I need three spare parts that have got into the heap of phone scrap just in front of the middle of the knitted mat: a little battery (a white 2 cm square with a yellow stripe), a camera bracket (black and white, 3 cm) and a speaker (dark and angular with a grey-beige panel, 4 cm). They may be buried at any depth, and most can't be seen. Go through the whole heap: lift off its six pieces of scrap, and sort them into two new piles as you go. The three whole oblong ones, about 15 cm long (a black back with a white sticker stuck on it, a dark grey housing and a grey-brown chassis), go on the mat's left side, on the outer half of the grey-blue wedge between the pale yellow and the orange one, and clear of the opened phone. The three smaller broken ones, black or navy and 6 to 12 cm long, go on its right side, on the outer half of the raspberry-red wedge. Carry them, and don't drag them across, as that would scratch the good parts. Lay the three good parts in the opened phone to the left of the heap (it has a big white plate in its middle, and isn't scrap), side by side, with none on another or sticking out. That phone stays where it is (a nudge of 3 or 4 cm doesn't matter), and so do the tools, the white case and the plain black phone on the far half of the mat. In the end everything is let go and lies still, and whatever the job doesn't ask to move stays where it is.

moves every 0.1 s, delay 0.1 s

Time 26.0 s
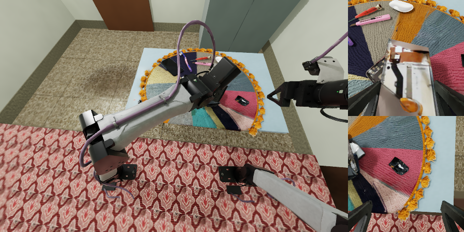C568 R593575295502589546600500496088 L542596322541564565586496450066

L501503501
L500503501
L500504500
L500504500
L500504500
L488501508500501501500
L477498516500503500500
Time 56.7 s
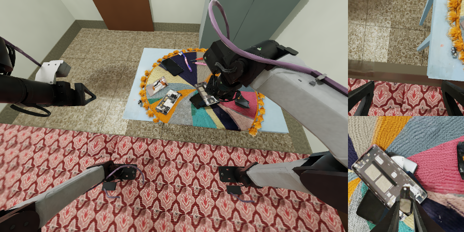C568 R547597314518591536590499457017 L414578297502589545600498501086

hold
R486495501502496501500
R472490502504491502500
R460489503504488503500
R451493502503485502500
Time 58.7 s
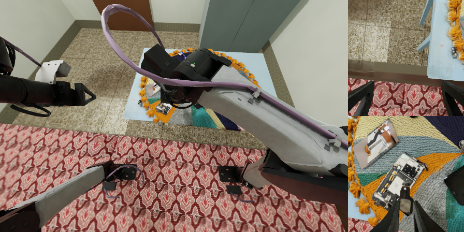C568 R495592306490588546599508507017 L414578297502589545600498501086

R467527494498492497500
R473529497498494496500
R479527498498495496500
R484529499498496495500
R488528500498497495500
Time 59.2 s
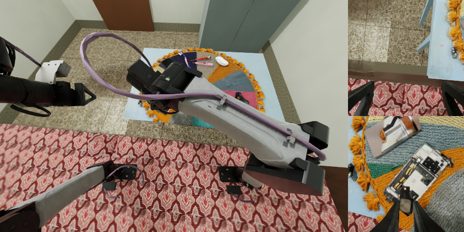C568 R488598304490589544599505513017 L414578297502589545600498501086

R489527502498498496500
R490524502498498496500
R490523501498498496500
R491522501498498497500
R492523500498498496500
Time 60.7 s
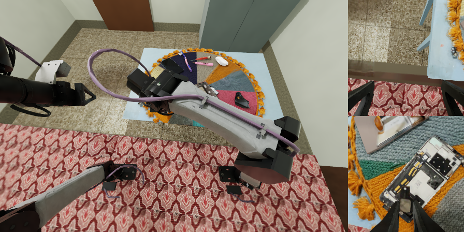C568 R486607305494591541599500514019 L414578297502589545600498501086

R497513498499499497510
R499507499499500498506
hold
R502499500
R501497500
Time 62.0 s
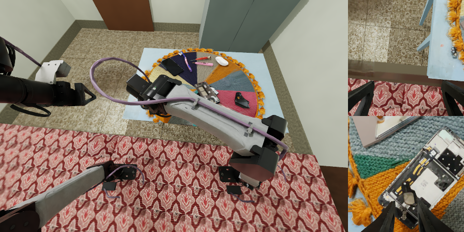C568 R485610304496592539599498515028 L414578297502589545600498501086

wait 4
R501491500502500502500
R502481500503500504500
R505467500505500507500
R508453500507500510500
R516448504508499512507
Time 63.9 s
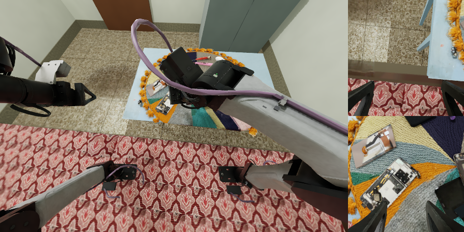C568 R507592311483583554598508518051 L414578297502589545600498501086

R519482506510493507505
R518483505511494507508
R519485504511494507505
R519486503511494506507
R519485503512494506505
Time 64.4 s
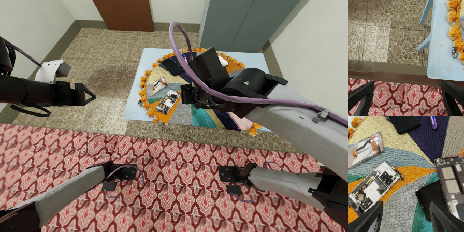C568 R519591312480578559597509521062 L414578297502589545600498501086

R518486503512493505507
R519487502513493505505
R518488501513493504507
R518489500513494504505
R517489499514494504507
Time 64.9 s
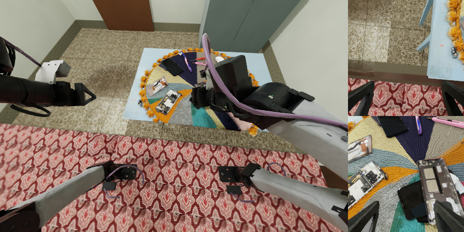C568 R530591311479572566597507524072 L414578297502589545600498501086

R517490499514494504505
R518491498514494503507
R517490499515494503505
R508489500512494503500
R506490500512494502505
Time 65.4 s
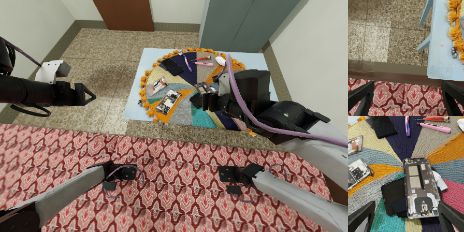C568 R540593309478565573597504526081 L414578297502589545600498501086

R505490500512494502505
R508493498511495502500
R504491499510496503500
R501489501510496503505
R501490500509496503505
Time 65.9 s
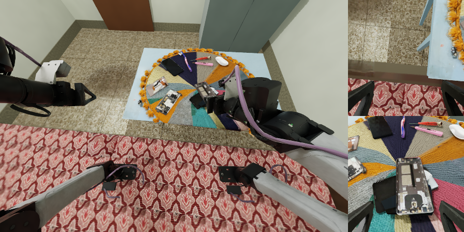C568 R544593309478561576596501527086 L414578297502589545600498501086

R503492499509496502500
R504492499509496502500
R503492499509496502500
R502492499508496502500
R499491500507496502500
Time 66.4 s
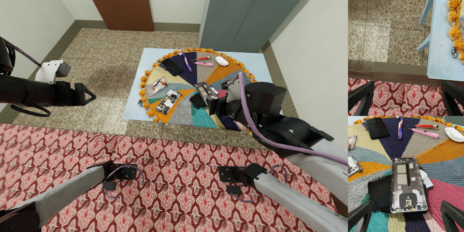C568 R547595308479558579596499527088 L414578297502589545600498501086

R497490501507496503500
R496490501506496503500
R496491501506496503500
R496491500506496503500
R496491500506496503500
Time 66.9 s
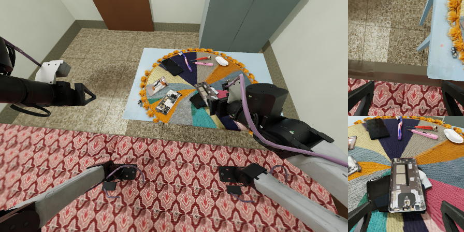C568 R547594308478557579596498528088 L414578297502589545600498501086

R496492500505497503500
R497493501503498502500
R498497501
hold
hold
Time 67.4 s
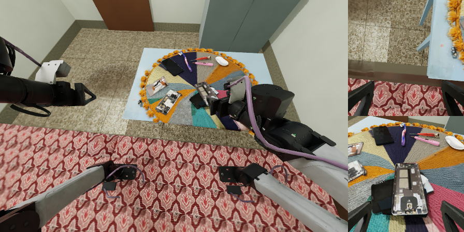C568 R546592308474553581595500531088 L414578297502589545600498501086

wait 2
R499505508498500499500
R497509516497499498500
R495513522496498497500
R493511525496497498500
R492507526498497499500
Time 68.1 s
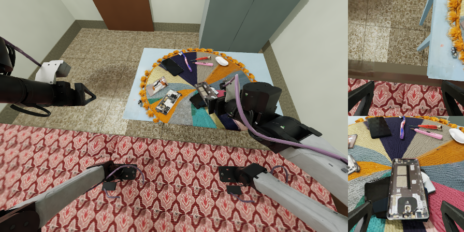C568 R546600313476560576595498531088 L414578297502589545600498501086

R492508526498497499500
R493511520497497498500
R494514515496498498500
R494511510497499499500
R495510508497499499500
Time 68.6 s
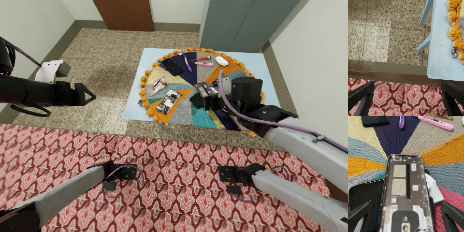C568 R544607318476565572594497533088 L414578297502589545600498501086

R496506507
R496505506498499499500
R497503506
R497502506
R498501505
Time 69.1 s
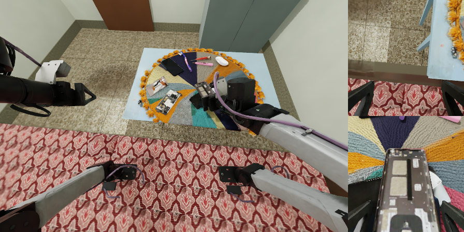C568 R544610319476567571594497534088 L414578297502589545600498501086

R498501504
R498501503
R498500503
R498501503
R498500502
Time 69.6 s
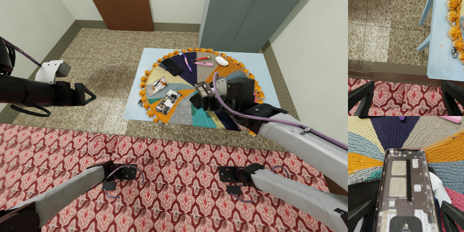C568 R544610320476567570594497534088 L414578297502589545600498501086

hold
hold
hold
hold
R500501499498500500495
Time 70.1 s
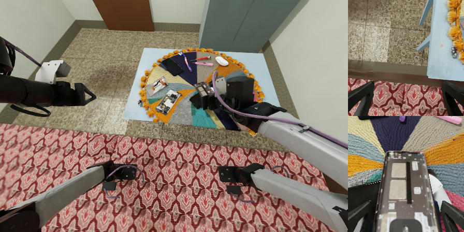C568 R543610320476567570594497534088 L414578297502589545600498501086

R500501499498500500495
R500501499499500500492
R500501499499500500492
R501501499500501500492
R501501500500501500492
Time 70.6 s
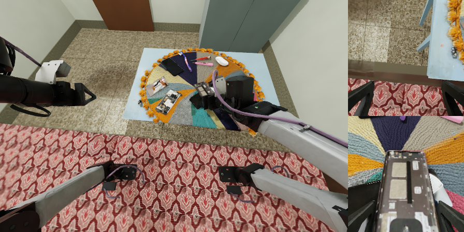C568 R543610320476568570594497535076 L414578297502589545600498501086

R501501500500501500492
R501501500500501500492
R501501500500501500495
R501501500500500500495
R501501500500500500506
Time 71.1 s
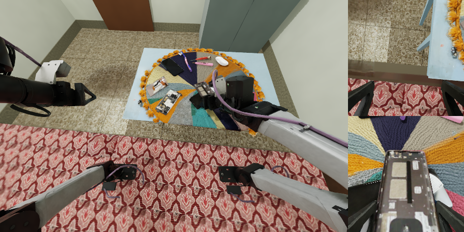C568 R543610320476568570594497535074 L414578297502589545600498501086

hold
R500495499501500501500
R500489499503500501500
R501479498506500502500
R501470497508500503500
R502463496510500504500
R502463496510500504500
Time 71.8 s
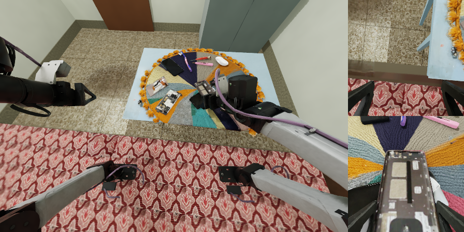C568 R544604319475564573594498534074 L414578297502589545600498501086

R501474497507500503500
R500484498505500502500
R500491499503500501500
R500492500
R501492500
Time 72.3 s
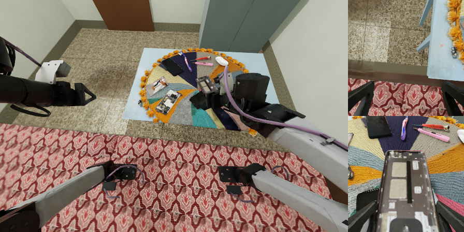C568 R544600319474560575594498534074 L414578297502589545600498501086

R501492500
R500492500
R500494500
R500496500
hold
hold
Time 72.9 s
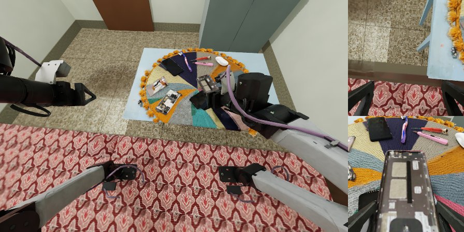C568 R544598319473559577594498534074 L414578297502589545600498501086

hold
R493492506500501501500
R488485511500503502500
R483481517500505502500
R479483520498505502500
R480491518496506501500
R481496517495507500500
R481499515495508500500
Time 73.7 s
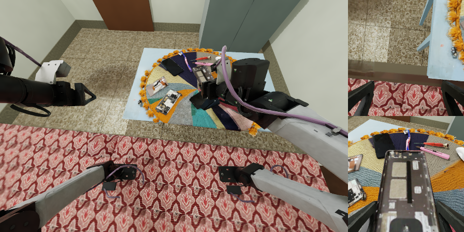C568 R534589326474556578595501531074 L414578297502589545600498501086

R480499515495508500500
R480499515495508500500
R479500515495508500500
R478501514495508499500
R478503513495508499500
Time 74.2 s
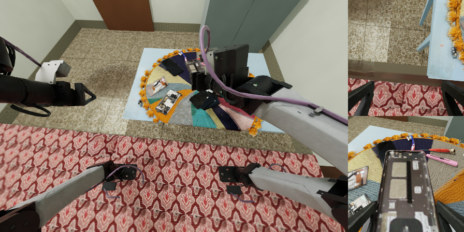C568 R525585332477558578597504525074 L414578297502589545600498501086

R477505512496508499500
R477506510496508499500
R477507509496508498500
R476507509496508498500
R476508509497509498500
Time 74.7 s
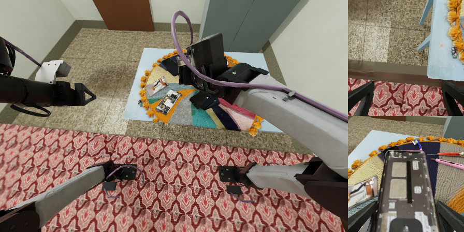C568 R514583336481559579598506520074 L414578297502589545600498501086

R476509507497509498500
R476512506497508498500
R476512505497508498500
R476513504498508497500
R475514503498508497500
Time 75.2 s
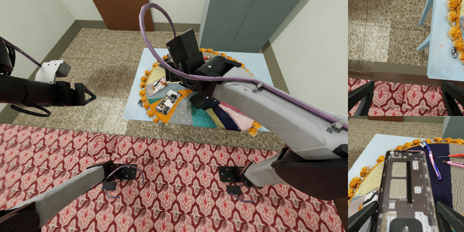C568 R500583338484559579599508514074 L414578297502589545600498501086

R475516501498508497500
R475517500499508497500
R476518499499508497500
R476519498499508497500
R476520497499508496500
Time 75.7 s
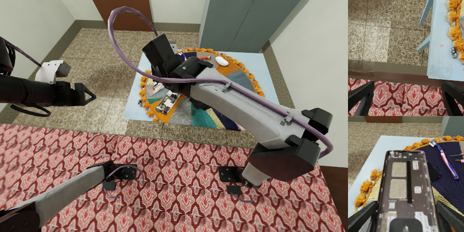C568 R489585338487558580599509509074 L414578297502589545600498501086

R476521496500509496500
R477524494500508495500
R478526492500508495500
R479529491500508495500
R479530491500508495500
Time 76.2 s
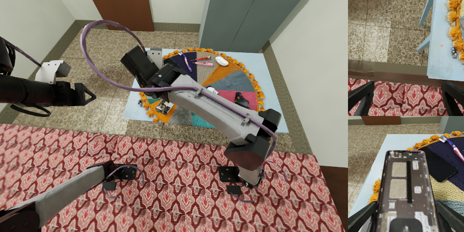C568 R477589336491556582599510505074 L414578297502589545600498501086

R482535492500507493500
R487537493499507492500
R495533495499506492500
R501531498499505492500
R505528499499505492500
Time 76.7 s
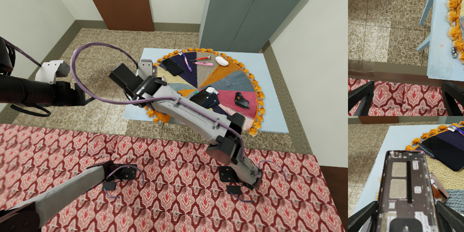C568 R469597333495557582600508501074 L414578297502589545600498501086

R505528500498504492500
R504528500498503492500
R504529500498503492500
R504526500498503492500
R504526500498503492500
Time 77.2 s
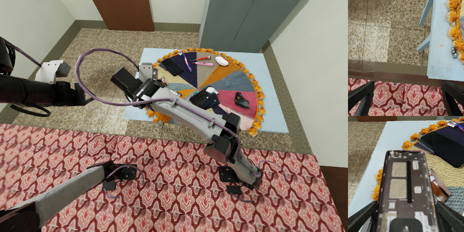C568 R469600333497558582600506500074 L414578297502589545600498501086

R504527499498502492500
R504526499498502492500
R505524499499502493500
R504523499499502493500
R504523499499502493500
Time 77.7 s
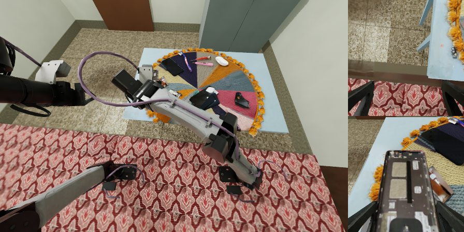C568 R469604333498559581600504500074 L414578297502589545600498501086

R503518500499502494500
R503517500499502494500
R504517500499502494515
R504517499499502494515
R504515499499502494510
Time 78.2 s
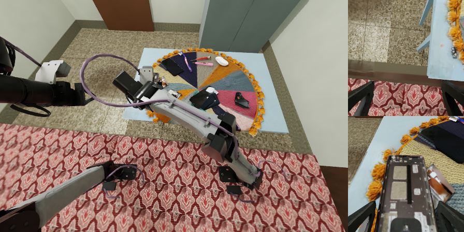C568 R469605333499559581600502499088 L414578297502589545600498501086

R503511498499502495500
R502506498
R501500498
R500497499
R500497500
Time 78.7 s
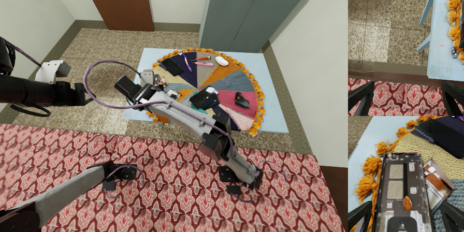C568 R470609333504560580600497497088 L414578297502589545600498501086

R499497500
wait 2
R500490500501499503500
R501480500502499504500
R506467500503500507500
R511451501504501510500
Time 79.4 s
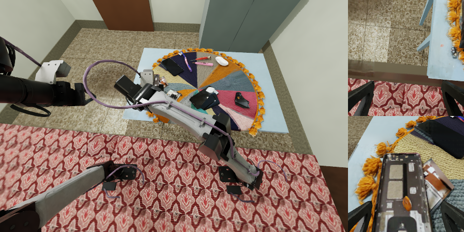C568 R471609333504560580600497497088 L414578297502589545600498501086

R525449505501504513500
R536453509497506515500
R545466512493508514500
R550480511489509513500
R549490505487509512500
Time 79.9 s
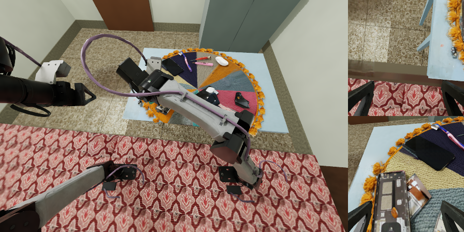C568 R482595337503561579599511488088 L414578297502589545600498501086

R546494499486508511500
R544493494487508512500
R545490492487508513500
R542490491488508513500
R542489490488509513500
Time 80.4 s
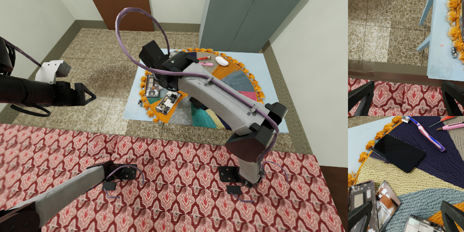C568 R501595338506573568594518472088 L414578297502589545600498501086

R543492487487510513500
R538495485488509512500
R539495482488510512500
R540494480487511513500
R534494481489509512500
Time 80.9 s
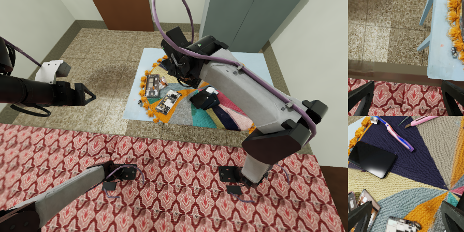C568 R516594336507582557586524456088 L414578297502589545600498501086

R536493478489511513500
R537495474488512513500
R530495476489510512500
R531494474489511513500
R533495471488513513500
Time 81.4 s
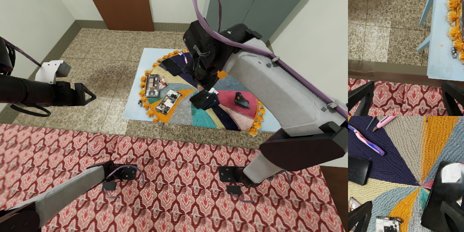C568 R530593331505588547575527440088 L414578297502589545600498501086

R526497473489510511500
R528495470489512512496
R527495467488513513500
R522497470489510511500
R521495470490510511500
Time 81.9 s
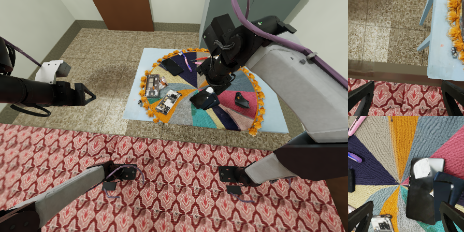C568 R541592324502594535560526424085 L414578297502589545600498501086

R517496471491510511500
R517497470490509510500
R514496474492508509500
R511496476493507508500
R509498477494506508500
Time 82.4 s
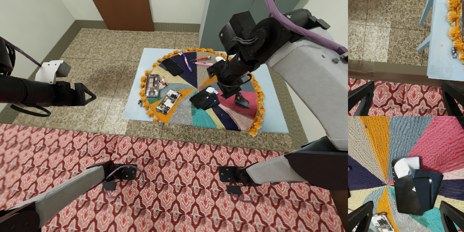C568 R547591318499596527548525416085 L414578297502589545600498501086

R508497479494505507500
R508496480495505507500
R507496481495504506500
R506496481495504506500
R507497481495504506500
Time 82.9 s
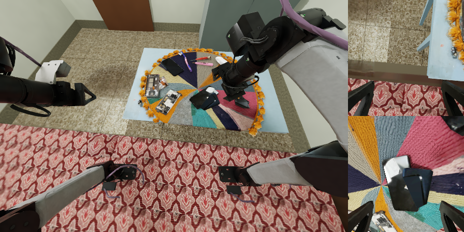C568 R550591314496597523542523412085 L414578297502589545600498501086

R505497483496503505500
R504497485497501505500
R501497487498500504500
R501498488498500504500
R501497489498500503500
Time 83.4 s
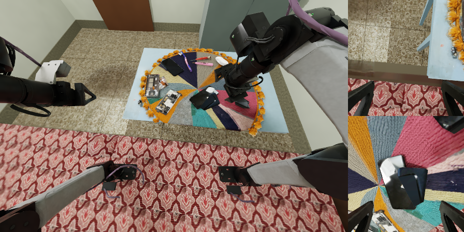C568 R551591313495597522539522411085 L414578297502589545600498501086

R501497490498500503500
R501497492499500503500
R501498494
R500500496
hold
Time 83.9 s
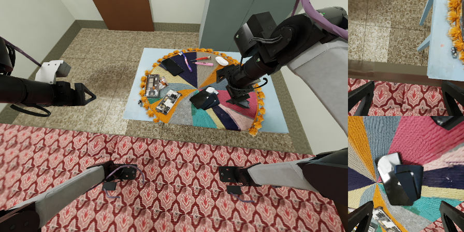C568 R551590310492597521538522410085 L414578297502589545600498501086

hold
hold
hold
R500508503
R500514506502500500500
R500520509503500500500
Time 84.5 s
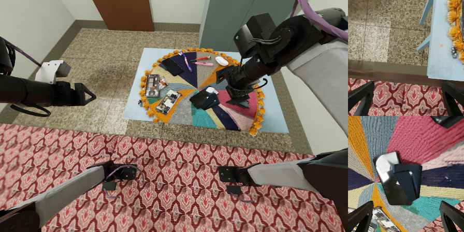C568 R551593309492598518538520410085 L414578297502589545600498501086

R499520513506500501500
R499520517507500501500
R499522518506500501500
R498522518504499500500
R498522516502499500500
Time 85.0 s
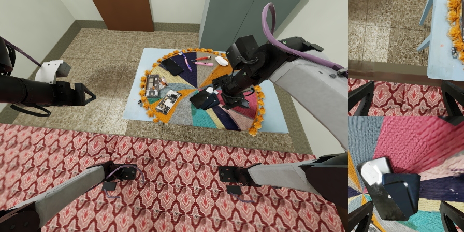C568 R552604310493598518538519409085 L414578297502589545600498501086

R497521515500499499500
R498523512497499498500
R498522510496499498500
R499519508497499498500
R499514507
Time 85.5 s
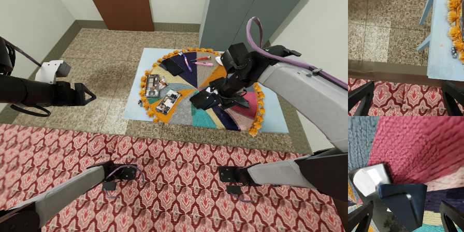C568 R551610313493599515538516409085 L414578297502589545600498501086

R500512506499499499500
R500510506
R500510506
R500509505
R500508505
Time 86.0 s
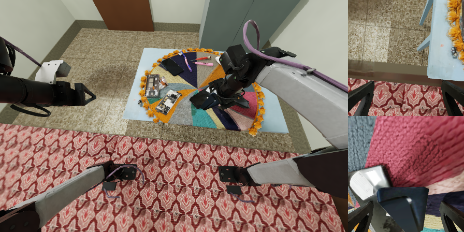C568 R551610313494599515538516409085 L414578297502589545600498501086

R500508505
R500508505
R500507504
R500504503
R500501502
R500501502
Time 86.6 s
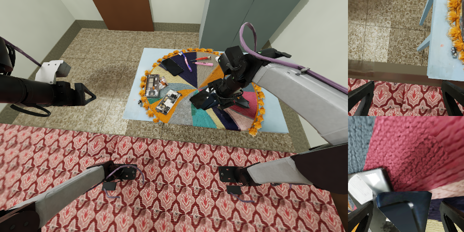C568 R551612314494599514539515409085 L414578297502589545600498501086

R500501502500500499495
R500501502500500500495
R500501502500500500492
R500501502500500500492
R500500503501500500492
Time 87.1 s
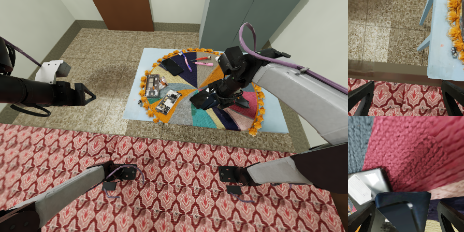C568 R551612313494599513539514409075 L414578297502589545600498501086

R499500503501500500492
R499499503501500500492
R499500503501500500492
R499500502501500500492
R500499501501500500495
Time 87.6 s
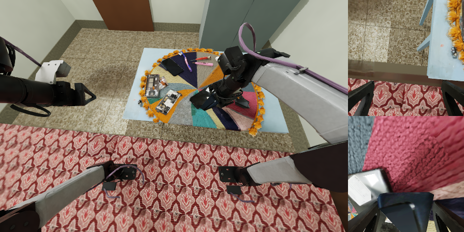C568 R551612314494599513539514409066 L414578297502589545600498501086

R500499501501500500495
R500500500500500500506
hold
R500494499502500500500
R501488498503500501500
